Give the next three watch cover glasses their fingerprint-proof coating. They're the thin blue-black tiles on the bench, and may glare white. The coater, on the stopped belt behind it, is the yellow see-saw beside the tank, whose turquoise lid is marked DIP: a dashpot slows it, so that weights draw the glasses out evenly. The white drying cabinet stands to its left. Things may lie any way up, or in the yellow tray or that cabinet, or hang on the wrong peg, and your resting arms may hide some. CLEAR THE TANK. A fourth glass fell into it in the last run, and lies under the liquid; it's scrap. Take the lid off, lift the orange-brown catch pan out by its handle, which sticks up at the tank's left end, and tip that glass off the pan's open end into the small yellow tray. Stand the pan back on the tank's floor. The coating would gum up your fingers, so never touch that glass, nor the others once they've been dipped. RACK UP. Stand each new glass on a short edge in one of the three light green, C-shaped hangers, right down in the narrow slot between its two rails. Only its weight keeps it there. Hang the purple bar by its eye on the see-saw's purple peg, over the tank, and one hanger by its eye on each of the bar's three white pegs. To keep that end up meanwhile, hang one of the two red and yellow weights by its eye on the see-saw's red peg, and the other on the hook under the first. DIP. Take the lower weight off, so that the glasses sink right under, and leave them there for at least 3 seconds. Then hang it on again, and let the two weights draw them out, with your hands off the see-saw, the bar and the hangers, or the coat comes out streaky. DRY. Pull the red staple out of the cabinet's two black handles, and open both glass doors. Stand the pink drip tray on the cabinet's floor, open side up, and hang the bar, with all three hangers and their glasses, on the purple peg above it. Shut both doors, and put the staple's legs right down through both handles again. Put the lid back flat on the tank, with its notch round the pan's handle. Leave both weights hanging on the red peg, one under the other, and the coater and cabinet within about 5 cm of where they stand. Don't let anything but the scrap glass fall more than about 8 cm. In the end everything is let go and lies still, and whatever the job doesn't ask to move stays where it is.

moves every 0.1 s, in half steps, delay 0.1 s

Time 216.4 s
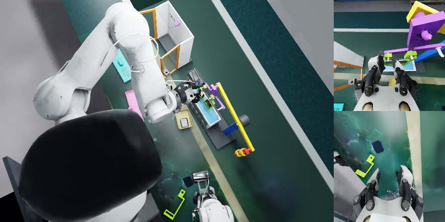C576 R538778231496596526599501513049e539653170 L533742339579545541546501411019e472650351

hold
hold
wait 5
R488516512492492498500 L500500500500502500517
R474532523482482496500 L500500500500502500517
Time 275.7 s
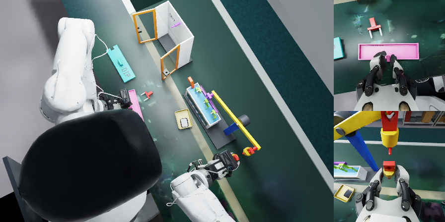C576 R568752268581533549551501414032e548668200 L450792331568572517526498403010e419695374

L507452538501494498491
L510472564501490498491
L511482571503490499491
L513488572503490499491
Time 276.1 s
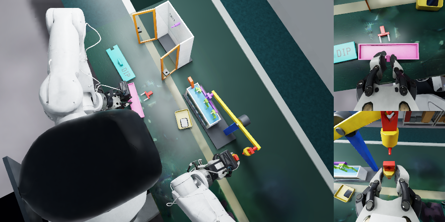C576 R568752268581533549551501414032e548668200 L451786339567572519530498405010e414684376

L514492575501490498491e461452498
L514494579501490498491e465456495
L511494553503492497491
L512494551503494497491
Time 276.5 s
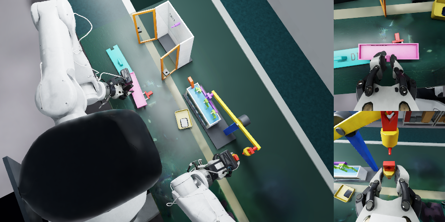C576 R568752268581533549551501414032e548668200 L453785352565572523536498407010e408675375

L509496563500492500491
L513494578503490499491
L512494550
L509496548501496498491
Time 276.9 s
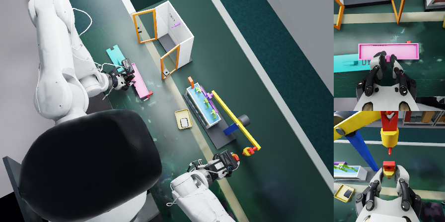C576 R568752268581533549551501414032e548668200 L454784364564572528541498409010e409670375

L509498561500492500491
L513496578503492499491
L511496549
L519498546502496501491
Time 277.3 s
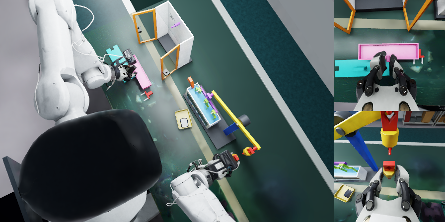C576 R568752268581533549551501414032e548668200 L456784375563572530546498411010e412667376

L531500552500494500491
L544496566
L529496542
L538498533
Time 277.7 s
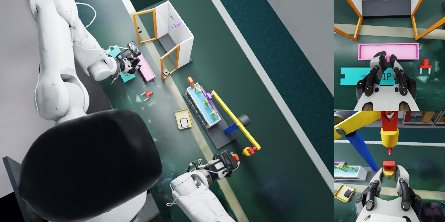C576 R568752268581533549551501414032e548668200 L460784385562572532548498412010e413666376

L553504533500498500491
L563502540
L543502526
L533502519
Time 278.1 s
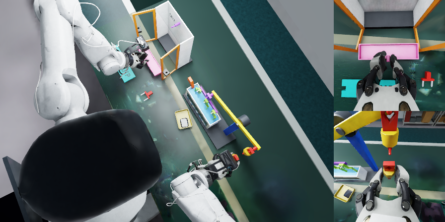C576 R568752268581533549551501414032e548668200 L470785392561572533549498413010e416667376

L531504519
L531500519
L526502514
L521502512
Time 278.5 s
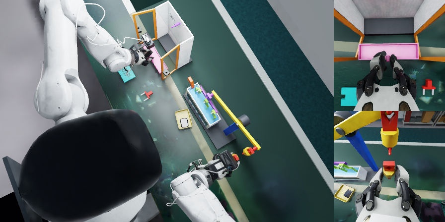C576 R568752268581533549551501414032e548668200 L476785395561572533549498413010e420668376

L518502508
L514500508
L515500507
L514500508
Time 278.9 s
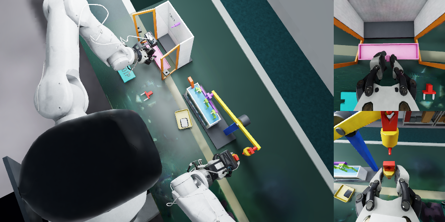C576 R568752268581533549551501414032e548668200 L479786397561572533549498413010e422668377

L515502507
L509500504
L504500500
hold
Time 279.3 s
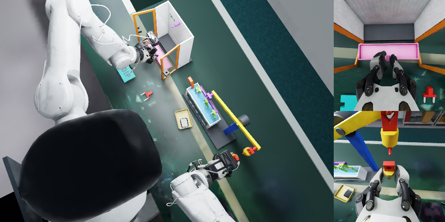C576 R568752268581533549551501414032e548668200 L481786398561572533549498413010e423669377

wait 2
L505502502
L509506504
L513508506
L513508506
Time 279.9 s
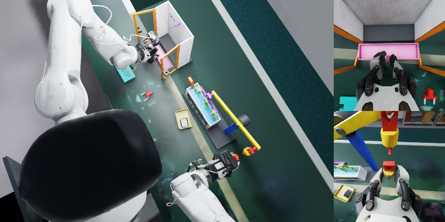C576 R568752268581533549551501414032e548668200 L482787399561572533549498413010e425669377

L510508507
L510510507
L507508503
L509504504
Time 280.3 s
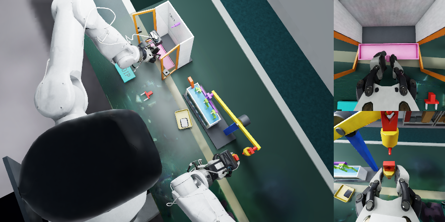C576 R568752268581533549551501414032e548668200 L484788400561572533549498413010e427671377

L511504505
L514502508
L512502508
L514502508
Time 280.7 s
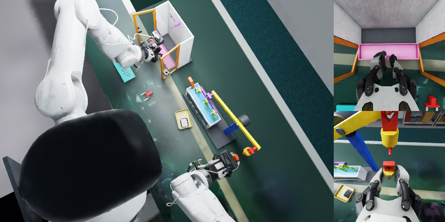C576 R568752268581533549551501414032e548668200 L486789401561572533549498413010e429672376

L515502507
L513502506
L512504508
L512504508
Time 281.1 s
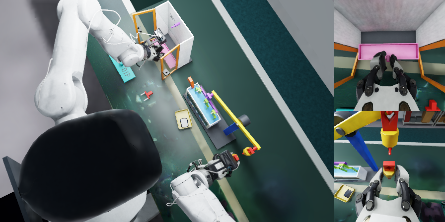C576 R568752268581533549551501414032e548668200 L489789403561572533549498413010e431672376

L514502508
L509502504
L509500504
L510500507e497506501
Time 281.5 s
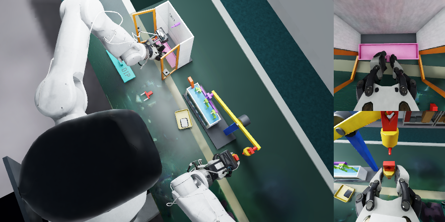C576 R568752268581533549551501414032e548668200 L491790404561572533549498413010e432673376

L514500508e497506501
L511500509
L509500509
L512500508
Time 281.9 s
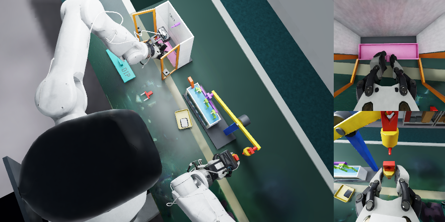C576 R568752268581533549551501414032e548668200 L493790406561572533549498413010e433674376

L514500508
L514500508
L514500508
L515500507
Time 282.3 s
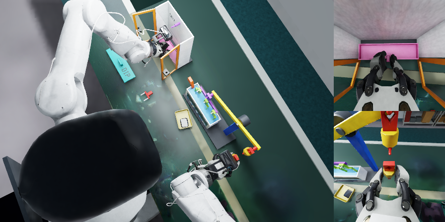C576 R568752268581533549551501414032e548668200 L496790407561572533549498413010e434674376

L512500508
L510500507
L505504504
L502508501
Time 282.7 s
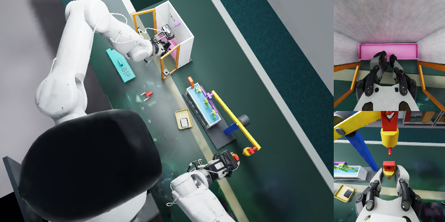C576 R568752268581533549551501414032e548668200 L498790409561572533549498413010e436675376

L500510500
L502506501
L502504501
L502504501
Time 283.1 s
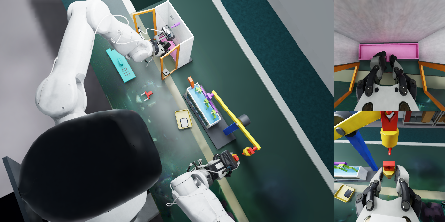C576 R568752268581533549551501414032e548668200 L498792409561572533549498413010e437676375

hold
L500500500
hold
L498498499
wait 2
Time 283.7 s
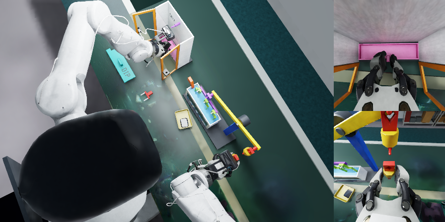C576 R568752268581533549551501414032e548668200 L498792409561572533549498413010e437677375

hold
hold
R505500502
R511498505499498502490
R515498507
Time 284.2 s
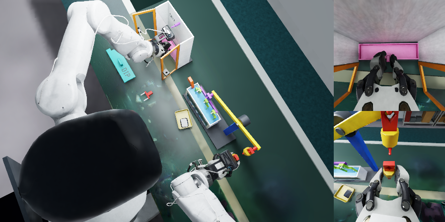C576 R569752269581533549552501414032e548667200 L498792408561572533549498413010e437676375

R515498505
R513500506
R511500505
R511500505
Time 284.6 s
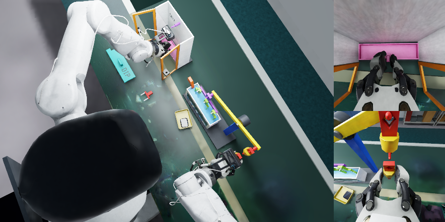C576 R571751270580534549552501415032e548666200 L498792408561572533549498413010e437676375

R512500508
R514500508
R514500508
R514500508
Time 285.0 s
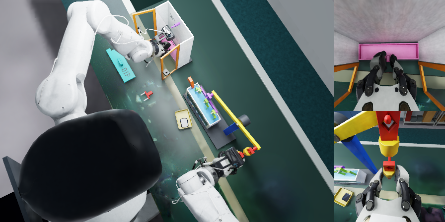C576 R574752271580534549552500415032e548665200 L498792408561572533549498413010e437676375

R512500508
R512498508
R512498508
R513498510
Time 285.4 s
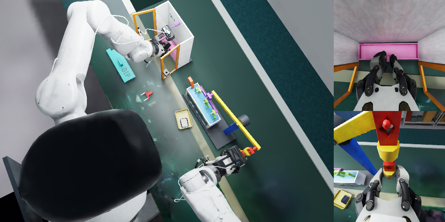C576 R576752272580534549552500415032e547665201 L498792408561572533549498413010e437676375

R513500510
R508500506
R504502502e501504494
R500506500
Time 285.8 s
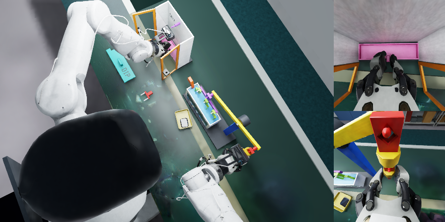C576 R578751274580533549552501415032e547665201 L498792408561572533549498413010e437676375

R501508498
R500506500
hold
hold
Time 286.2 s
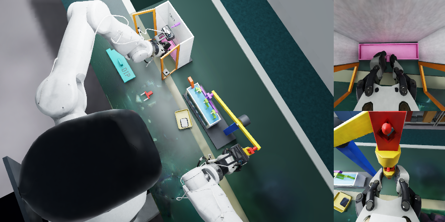C576 R578752274580533549552501415032e548665201 L498792408561572533549498413010e437676375

hold
R500500500499498502519 L500500500500500500525
R500500500499498502519 L500500500500500500525
R501500498500500500516 L500500500500500500519
R499504497
hold
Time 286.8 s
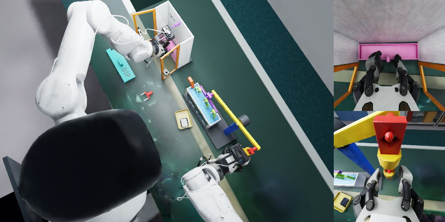C576 R578752274580533550553501415049e548665201 L498792409561572533549498413033e437676375

hold
hold
R474500484 L483480490
R449500468 L466458478
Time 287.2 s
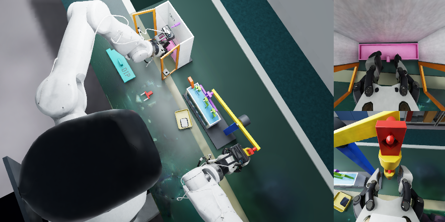C576 R577752273580533550553501415049e548665201 L498791408561572533549498413033e436676376

R460504477 L476468485
R469502466499500502540 L472478479
R469492448498500499540 L454480470
R461494436497500501528e499506440 L440478464
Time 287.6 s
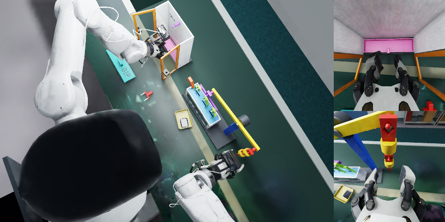C576 R570752267580534550553501415072e548666197 L491785404562571533549499413033e428670376

R478494461500500500508e499510453 L464486477e445492499
R492500483 L467486476e440496497
L454480470
L441480460
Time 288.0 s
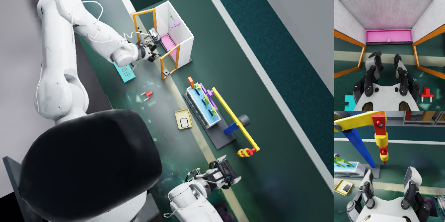C576 R566751260580534550552501415090e548667190 L482781399562571533548499412033e416668376

L463486474
L477476470501498494512
L475464458506500492512
L468462444504500491508
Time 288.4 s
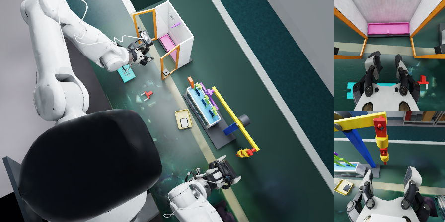C576 R566751260580534550552501415090e548667190 L473777392563569535549499413040e406665374

L489456447508502486500
L508452449512502483500
L516452446511502481500
L509472462505500489500
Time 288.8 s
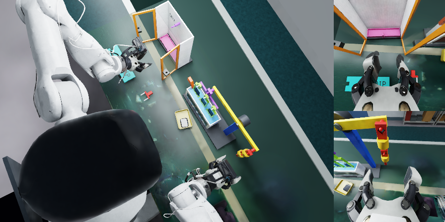C576 R566751260580534550553501415090e548667190 L472768382571559539548500412045e405662373

L509472465507500490500
L517458457512500483500
L520454446510500478500
L512472464504500486500
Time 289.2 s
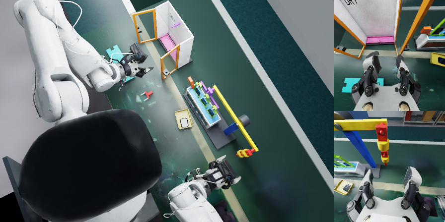C576 R566751260580534550553501415090e548667190 L475761373577548543548502412045e401666373

L511472466505500489500
L519460458511500485500
Re500506491 L521454448511500481500
Re500506491 L512474468506498487500
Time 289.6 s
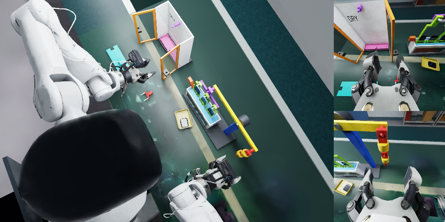C576 R566751260580534550553501415090e548667190 L479753365582535545547503412045e393675370

L516476470503498488500
L527464460508500486500
L531458452507500484500
L520474470502498490500e473552468
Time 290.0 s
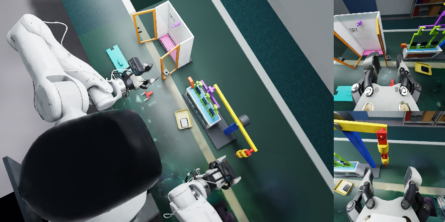C576 R566751260580534550553501415090e548668189 L483747357585524547547505412045e383687363

L526478472502500490500e461566447
L535470466505500489500
L538468460503496488500
L525476474502498490500e484564444
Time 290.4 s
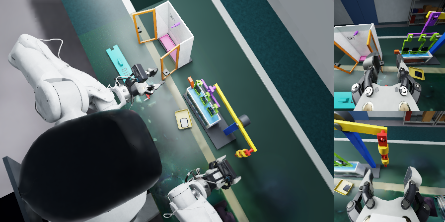C576 R566751260580534550552501415090e548668189 L489741349587515547547505412045e377701354

L529482476502500492500
L544478467503500493500
L554472459502500490500e527580451
L533484476
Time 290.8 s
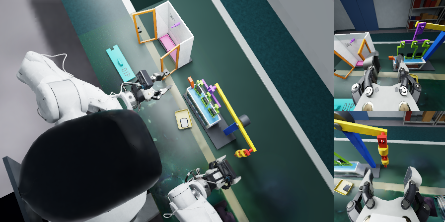C576 R566751260580534550552501415090e548668189 L497736343588508548547505412045e378715345

L537488477499500497500
L551484470502502496500e537560458
L562476465501502494500e544570441
L538492480
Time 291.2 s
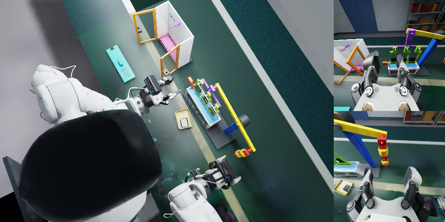C576 R566751260580534550552501415090e548668189 L506732337588504547547504412045e385726337

L540490479
L555490472501500498500e545550439
L562482469e549554421
L541496483
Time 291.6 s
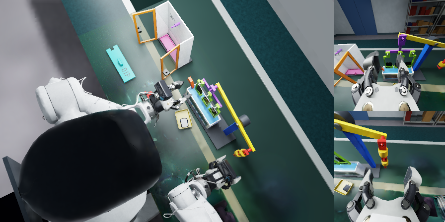C576 R566751260580534550552501415090e548668189 L516729331588502547547504412045e393736327

L534494487498500499500
L534496483e524522443
L532494484e518520431
L521502492
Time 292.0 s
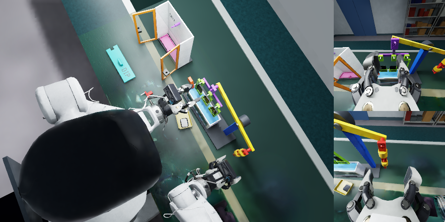C576 R566751260580534550552501415090e548668189 L523726327589501546546503411045e400742318

L518502495498500499500
L516500494
L515500491e508506464
L515500491e508506458
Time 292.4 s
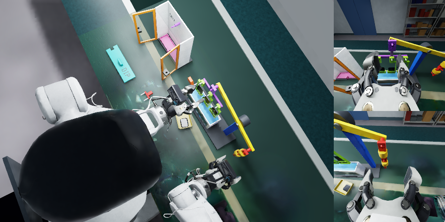C576 R566751260580534550552501415090e548668189 L527726326589501547547502411045e403743312

L511504496
L512504497
L508504497
L503504497
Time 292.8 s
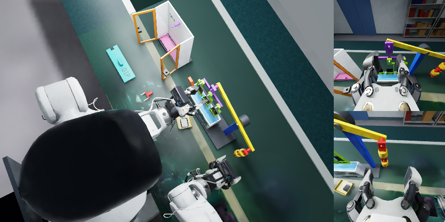C576 R566751260580534550553501415090e548668189 L529725325588501547547501412045e405744307

L501504498e499500488
L501504498e499500488
L499506502
hold
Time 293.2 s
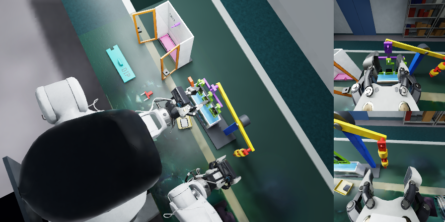C576 R566751260580534550553501415090e548668189 L530725325588501547547501411045e405744306

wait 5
L516500509
L529500518
L530498520
L526498516
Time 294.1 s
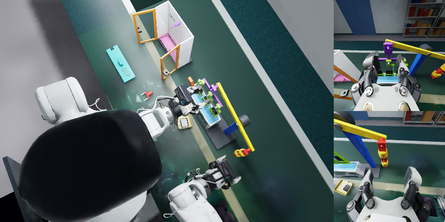C576 R566751260580534550553501415090e548668189 L533726327589502546546502411045e408745306

L521498512
L517498510
L512500508
L512500508
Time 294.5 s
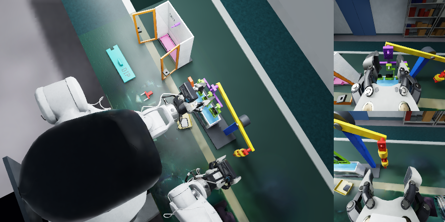C576 R566751260580534550553501415090e548668189 L537726329588502547547502411045e412746307

L512498508
L514496508
L512498508
L507498503500500500460
